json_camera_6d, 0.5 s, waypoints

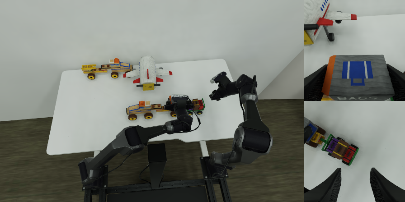R 328 -36 936, -24 16 96, 82 -49 29, 42. L 138 -5 1003, -5 -48 87, 100 -4 4, 80. Camera 1007, -1 -50 -87
{"right": {"position": [0.328, -0.036, 0.936], "rotation": [-0.512, -0.859, 0.015, 0.824, -0.486, 0.290], "gripper": 0.042}, "left": {"position": [0.138, -0.005, 1.003], "rotation": [-0.014, -0.875, -0.484, 0.998, -0.038, 0.041], "gripper": 0.080}}

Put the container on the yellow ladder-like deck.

{"right": {"position": [0.331, -0.035, 0.939], "rotation": [-0.534, -0.846, 0.008, 0.813, -0.510, 0.279], "gripper": 0.043}, "left": {"position": [0.139, -0.013, 0.991], "rotation": [-0.034, -0.860, -0.509, 0.998, -0.056, 0.028], "gripper": 0.039}}
